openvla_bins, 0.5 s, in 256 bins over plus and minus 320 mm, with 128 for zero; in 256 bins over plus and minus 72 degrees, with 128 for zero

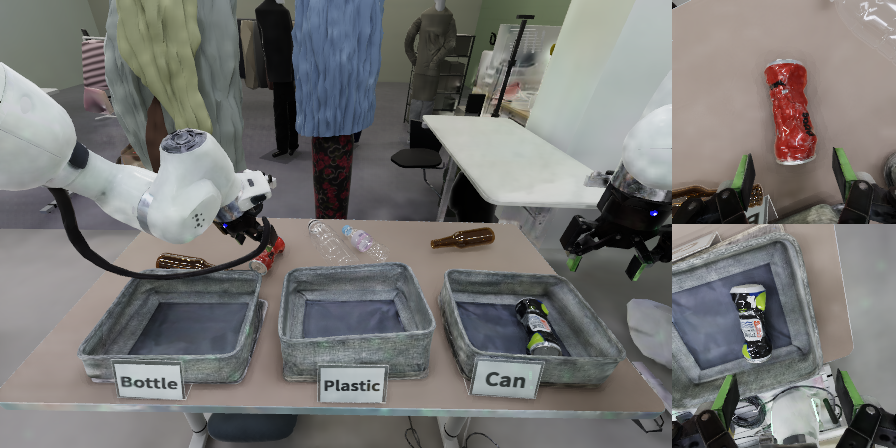R 472 87 561, 4 83 55, 96 12 -24, 87. L -196 50 769, 10 52 85, 95 21 -25, 72. Camera 572, 3 -83 -56

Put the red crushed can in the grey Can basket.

146 108 113 128 128 128 254 131 129 136 127 126 125 211
